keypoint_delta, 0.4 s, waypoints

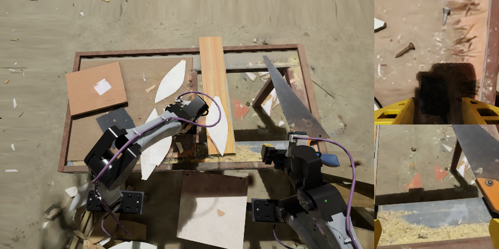R 322 758 161, 4 70 72, 100 0 -5, 93. L -17 877 268, 1 98 21, 100 0 -3, 40. Camera 898, 0 95 30, 100 0 0

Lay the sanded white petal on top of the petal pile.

L542416498556498506449503493
